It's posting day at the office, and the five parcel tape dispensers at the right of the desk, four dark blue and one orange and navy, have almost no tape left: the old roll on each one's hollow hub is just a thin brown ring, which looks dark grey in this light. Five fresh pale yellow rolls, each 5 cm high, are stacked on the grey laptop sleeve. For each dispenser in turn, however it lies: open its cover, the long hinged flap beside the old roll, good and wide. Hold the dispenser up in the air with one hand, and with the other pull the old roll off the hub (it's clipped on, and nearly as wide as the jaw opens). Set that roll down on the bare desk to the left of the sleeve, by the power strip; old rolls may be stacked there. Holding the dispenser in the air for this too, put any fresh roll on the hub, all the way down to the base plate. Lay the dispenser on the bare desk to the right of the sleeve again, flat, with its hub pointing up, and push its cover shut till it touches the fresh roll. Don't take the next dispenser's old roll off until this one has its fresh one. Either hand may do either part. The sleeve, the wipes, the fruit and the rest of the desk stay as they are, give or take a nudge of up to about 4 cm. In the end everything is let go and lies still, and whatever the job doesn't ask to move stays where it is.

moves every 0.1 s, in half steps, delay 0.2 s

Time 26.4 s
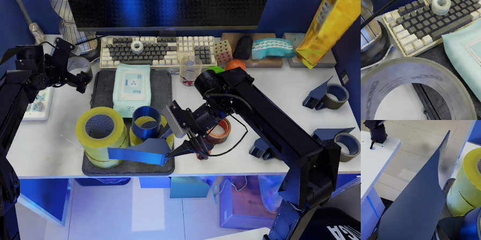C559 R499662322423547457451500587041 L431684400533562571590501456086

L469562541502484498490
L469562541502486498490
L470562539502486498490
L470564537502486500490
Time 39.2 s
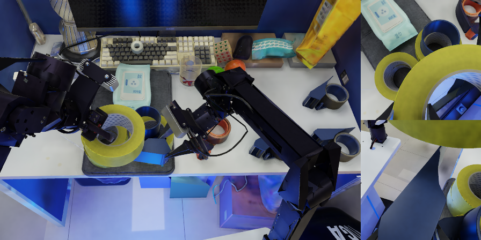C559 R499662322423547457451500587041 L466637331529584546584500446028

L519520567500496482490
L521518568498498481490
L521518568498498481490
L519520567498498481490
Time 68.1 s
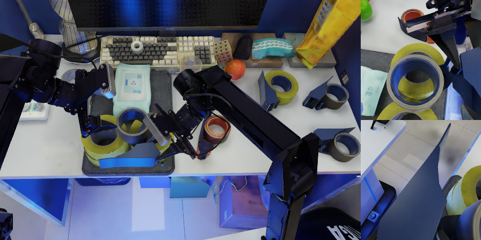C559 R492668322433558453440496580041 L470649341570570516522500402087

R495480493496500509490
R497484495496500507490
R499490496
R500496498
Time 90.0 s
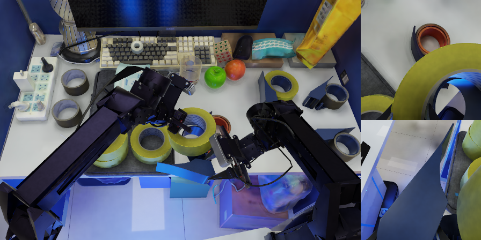C559 R527676314422556472466500594041 L512670350551578536575481436027

L507510497503500505490
L505516497504500511490
L504514499506500511490
L507516497507502518490
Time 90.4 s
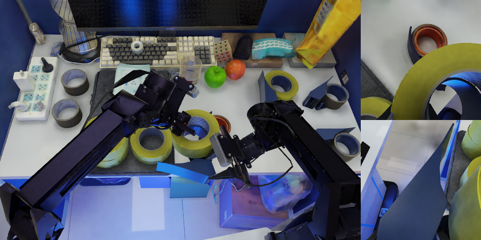C559 R528676315422556472467500594041 L513670349549579538576484437027

L504520499507502524490
L503520496505502524490
L501516496504502519490
L501512496505502517490
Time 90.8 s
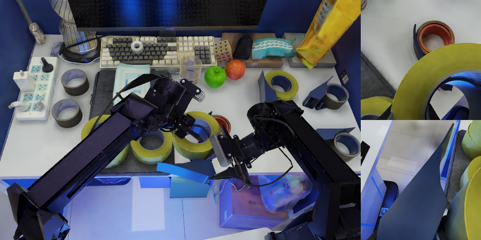C559 R528676314422557472466501594041 L515672349540582541576495436027

L500508498504500511490
L498508498501500506490
L498508500
L498508500
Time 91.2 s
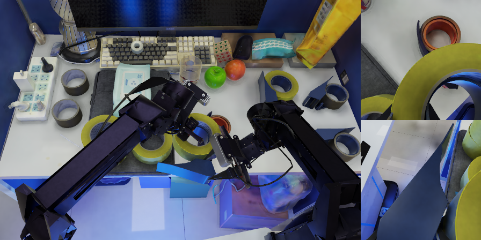C559 R528676314422557472466500594041 L515673348535583544576501435027

L498508500
L498506500
hold
hold
hold
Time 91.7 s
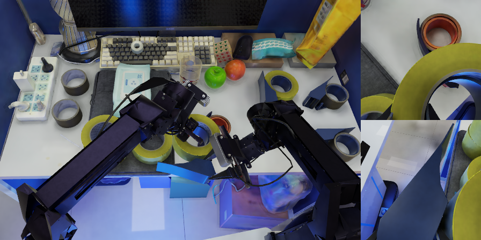C559 R528676315422556472466500594041 L515674348535583543576502435027

L500502500500500502517
L500500500500500502517
L498502500500500500515
R496490501503500505490 L493514494
R493490503505502507490 L493512496
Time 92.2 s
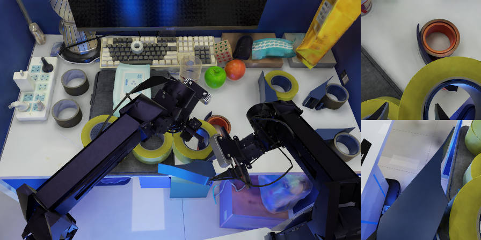C559 R529677314424558471466503594041 L516672349536582544576502435043

R493490503503502507490 L494502499
R495492503 L496500499
R498496502 L495482497
L493462494
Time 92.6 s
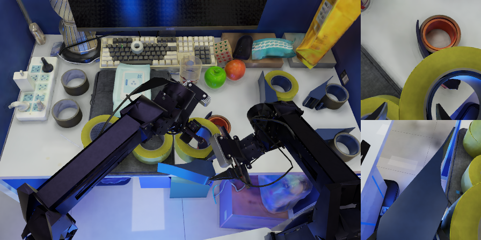C559 R528676314422557472467501594041 L515673348535583543576502435043

L486448491500504500500
L476448485500510500500
L461456480500520498500
L449450479503528495500
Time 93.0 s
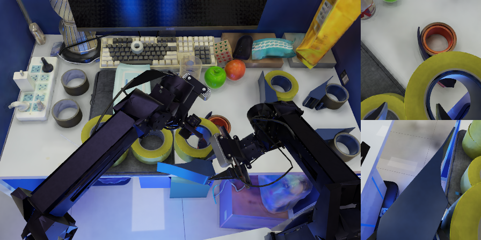C559 R528676314422556472467501594041 L513664347537583543574501433043

R505500507502506500490 L442460482506530493540
R509502516502514500490 L442472482506532493540
R519504528502526500490 L442480486506532493530
R525506538500536500490 L440480486506532491512
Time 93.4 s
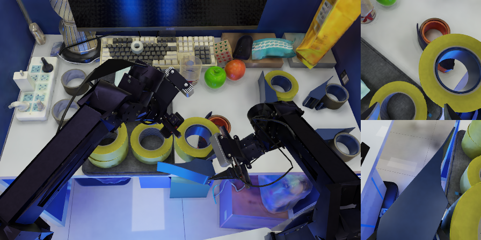C559 R528676315421556475470500595041 L501656344547580538563500423076

R530506543500542500490 L438484485506532491500
R531504547502544500490 L438486485506532491500
R535504550504544501490 L446492485504530493500
R539504551504544501490 L456496485501526494500
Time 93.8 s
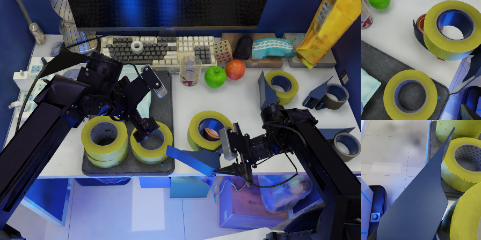C559 R534677322417556495494500600041 L488651342557575532549499413087

R543504551504544501490 L472500486501520496500
R545504552504546499490 L482500486501516496500
R547506552504546499490 L488500489501514496500
R550508555507546497490 L488502489499512496500
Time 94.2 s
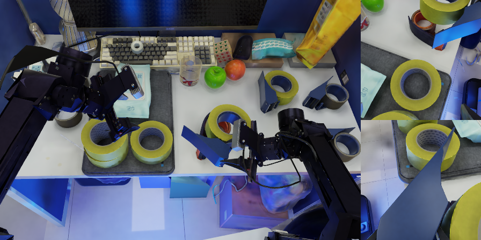C559 R541678330419555518522500598041 L480650341562574526539500408087

R554512556507546495490 L487502491499510496500
R556514558507548493490 L487500493499510496500
R559516559506550491490 L487500491499512496500
R561514559508550491490 L487502491499512496500
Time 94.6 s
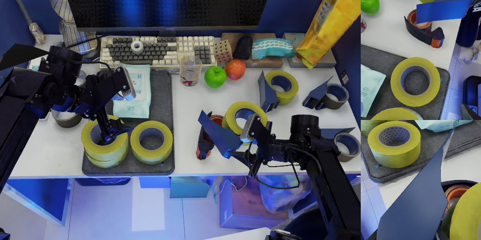C559 R548679336425553539547502588041 L477650340565572524534500406087

R565516560508552489490 L489506492499512496500
R565516560508552489490 L489506494499512496500
R567516561511554488490 L489504494499512496500
R567516561511556488490 L487506493497512495500
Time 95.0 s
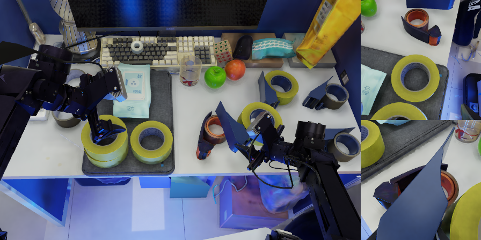C559 R556683343437554556568504573041 L474649339567571521529501404087

R567516561513556488490 L489506494497510495500
R567516561513558488490 L489506494497510495500
R564518558513558488490 L497504495499508496500
R562520555515558487490 L503504495496506497500
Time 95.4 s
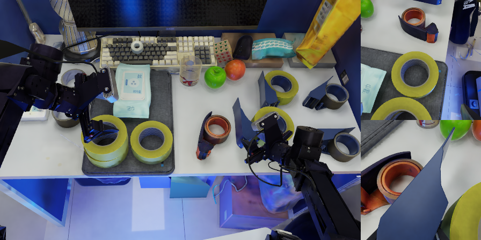C559 R563690349454555570585504552041 L470649338569570518525501403087

R559518551515552487490 L505506497496504497500
R556516546513544486490 L505506497496504497500
R548516536511530484490 L507506497
R541522529507518483490 L507506497496502497500
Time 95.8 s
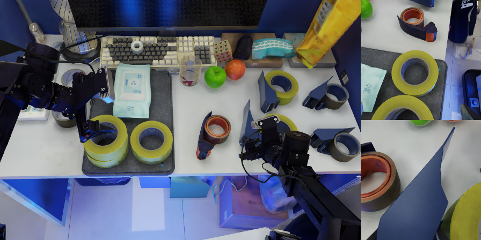C559 R567698353471557577594504533041 L470648338569570518523502403087

R536520522505514485490 L504504499
R535514517503512486490 L504502499
R533512511500512488490
R531516506496512489490
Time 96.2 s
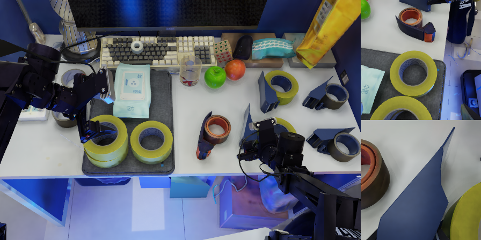C559 R568704354472559576594502533040 L470649338570570517523501403087

R530512504498514491490
R528510504498516491490
R528510504498516491514
R530510504498516491512
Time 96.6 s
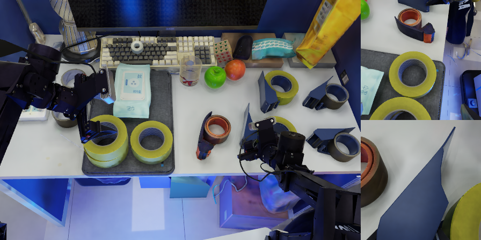C559 R568704354471560575594501535040 L470649338570570516522500403087

R530510504498518491510
R530510502498518491500
R530510502498516491500
R528508502498514491500
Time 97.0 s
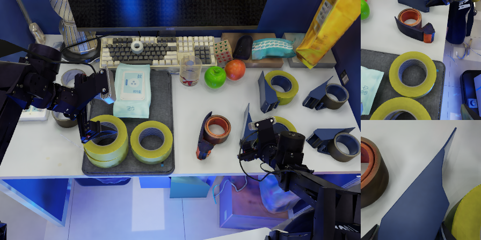C559 R568704354471560575594501535051 L470649338570570516522500403087

R527490495497512493500
R525472489499510494500
R515448487
R509438487
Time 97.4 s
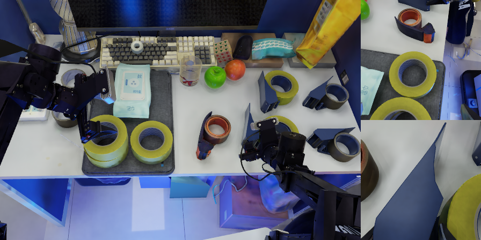C559 R571703354478561576596499529051 L470649338570570516522500403087

R506456493
R494470501488502500500
R484476507480502500500
R483470513482504498500
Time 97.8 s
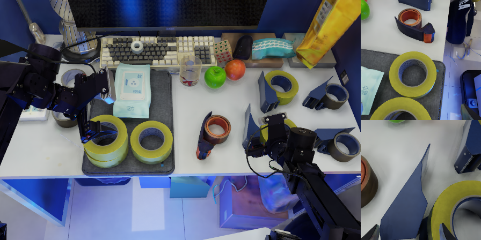C559 R573694353481562576596498527051 L470649338570570516522500403087

R489488502486504499500
R492494500486504499500
R489492506485502501500
R488488510487502502500
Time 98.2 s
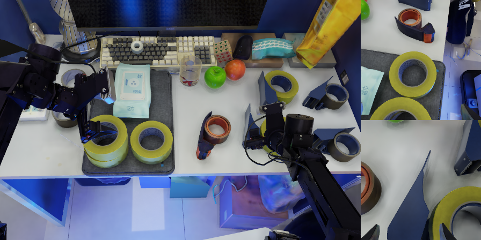C559 R571689355484569571597498524051 L470649338570570516522500403087

R489492506488502500500
R491494504488502500500
R491494504488502500460
R491492504488502500460
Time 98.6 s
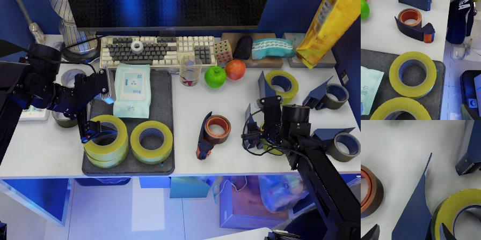C559 R570687358485573566597499523051 L470649338570570516522500403087

R491494502492502500461
R494498499494502501480
R495500497
R495498497
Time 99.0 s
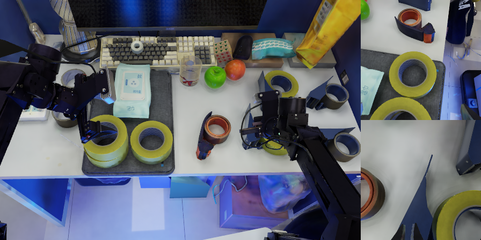C559 R569686359486577563598500521000 L470649338570570516522500403087

R496498497
R496498497
R496498497
R496498499
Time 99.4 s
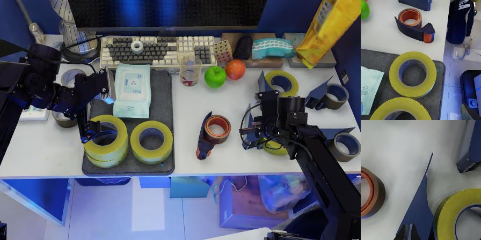C559 R569686358487577562598500521000 L470649338570570516522500403087

hold
hold
hold
hold
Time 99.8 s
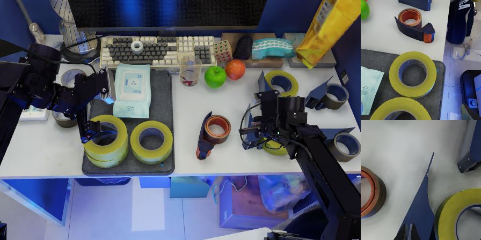C559 R569686358486577562598500521000 L470649338570570516522500403087

R490508520
R478516540
R472522556
R475522562
R477528563
R478534561
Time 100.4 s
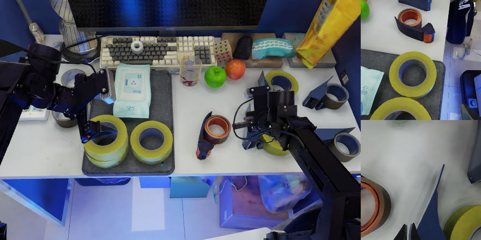C559 R563690367485578561597501522000 L470649338570570516522500403087

R484544550
R488552538
R503556523504504499500
R512558513504506499500
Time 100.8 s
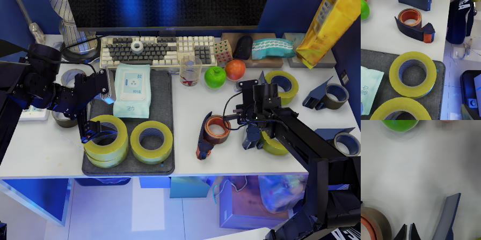C559 R559698376485578561598501522000 L470649338570570516522500403087

R536536511502514498500
R558512514502524498500
R571500514504534499500
R571502512500540498500
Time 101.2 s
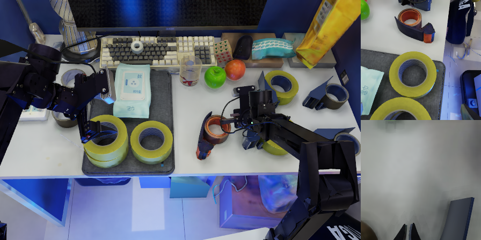C559 R563705378488577563599502516000 L470649338570570516522500403087

R562504506500538498500
R555504501498534498500
R546504497498528498500
R540504494498522498500
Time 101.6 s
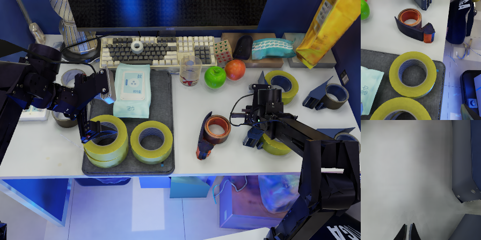C559 R574705379503577564600501494000 L470649338570570516522500403087

R528476493498514498500
R522446492497510495500
R529428488499510496500
R540428484498512498500
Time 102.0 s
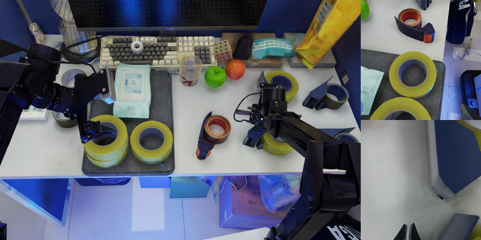C559 R578700379508577563599501485000 L470649338570570516522500403087

R561460472496514499500
R570480467496514499500
R572496466498510498500
R570498467498508498500
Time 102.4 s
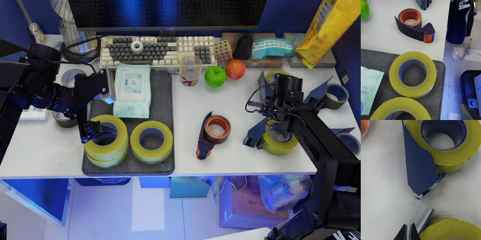C559 R588690376514576563597501476000 L470649338570570516522500403087

R570498467500506498500
R570498467500506498500
R568502469500506498500
R569502469
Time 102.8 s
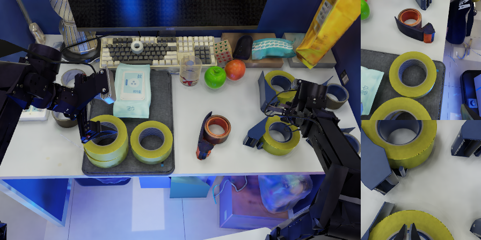C559 R602689369518577562595501470000 L470649338570570516522500403087

R569502469500504498500
R569500469502504498500
R566500468502504498500
R566500468503504496500
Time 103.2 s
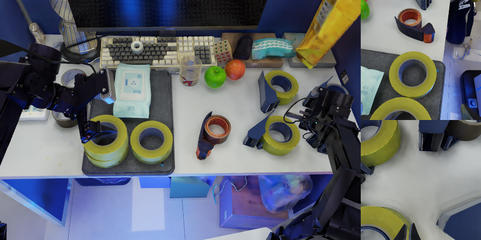C559 R615689363521577561594502465000 L470649338570570516522500403087

R566500468
R568502467501502496500
R568502467500504498500
R563500470
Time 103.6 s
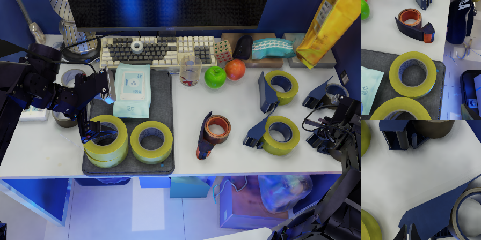C559 R628689357524576561592501462000 L470649338570570516522500403087

R538502481502500498500
R530504482
R532502484500500498500
R537502481
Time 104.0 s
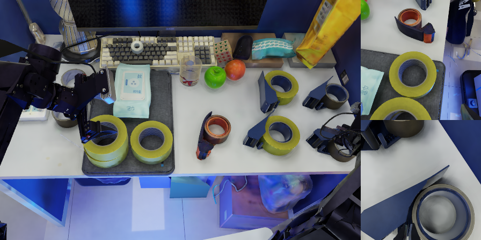C559 R637689352526575561592501460000 L470649338570570516522500403087

R529502486500502498500
R521504486
R518502489
R516500493
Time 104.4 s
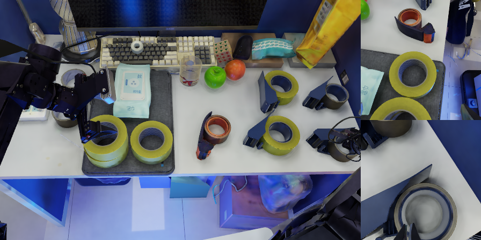C559 R643689349528575560590501457000 L470649338570570516522500403087

R513502495
R512504492
R514504491500500500500
R511502494
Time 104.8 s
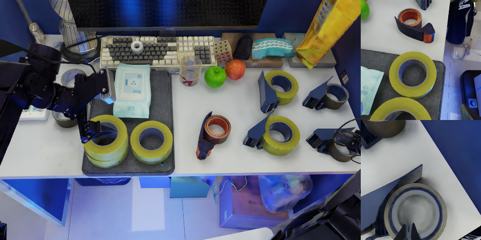C559 R646689348528575561590501457000 L470649338570570516522500403087

R505502497
hold
hold
hold
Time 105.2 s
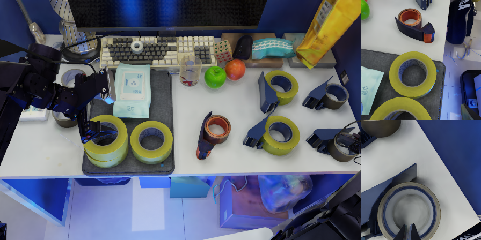C559 R647689347528574561590501457000 L470649338570570516522500403087

hold
R512506521
R522512543
R529518557
R531518559
R530526553
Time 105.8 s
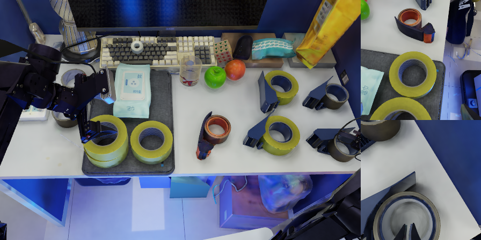C559 R650691353527575561591501459000 L470649338570570516522500403087

R530534545
R521540529
R513540517
R506536511
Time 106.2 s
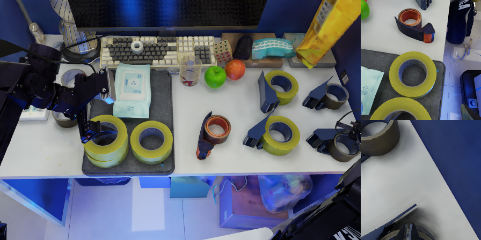C559 R654698362526575561591501459000 L470649338570570516522500403087

R500536512500500498500
R489522533500494500500
R479510551500486500500
R466506558498482500500
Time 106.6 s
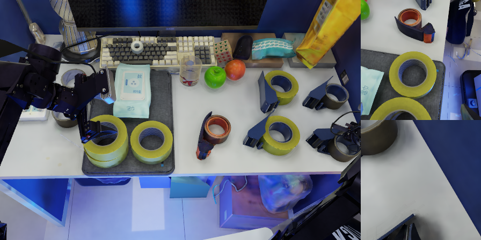C559 R655704365526574562592501460000 L470649338570570516522500403087

R458502557500480500500
R453502550500478500500
R448502547500478502500
R452502537498482502500
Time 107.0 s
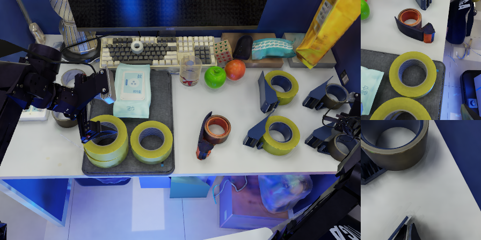C559 R647704376518574564596501472000 L470649338570570516522500403087

R453502529498484500500
R473474511500490500500
R495444497
R493434472509498498500
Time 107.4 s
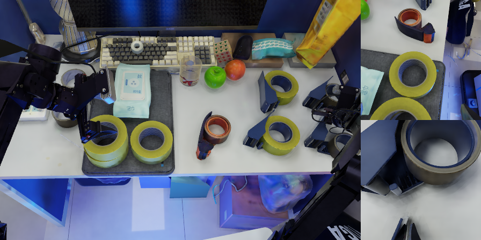C559 R639704381511575565598501481000 L470649338570570516522500403087

R483444454515500497500
R469472441515500497500
R467482442517500497500
R466484444517500495540
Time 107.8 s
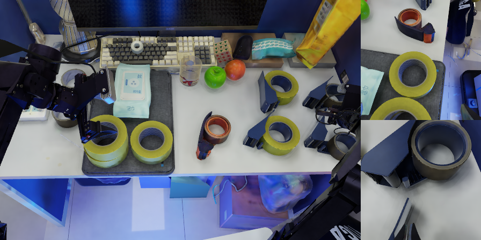C559 R636695373512571569598502482000 L470649338570570516522500403087

R468484445517500495540
R466484444515498495540
R468484447515498497531
R480488469511500498517
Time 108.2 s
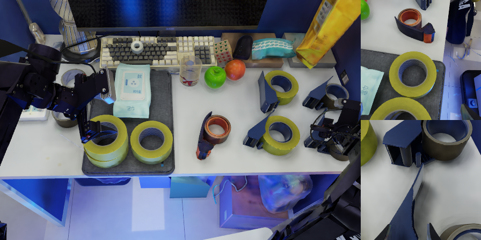C559 R629693361513564575598502482042 L470649338570570516522500403087

R484484476509500498507
R483480474509500498500
R483480472509500498500
R486484477507500497500
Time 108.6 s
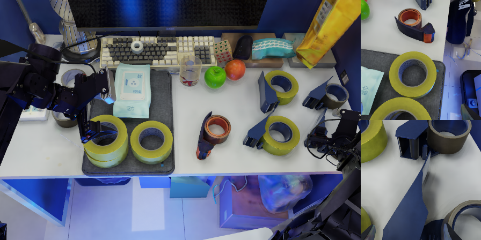C559 R626690355514560579598501482059 L470649338570570516522500403087

R492492488
R489486482506500499500
R484480470508500500500
R486482479506500499500
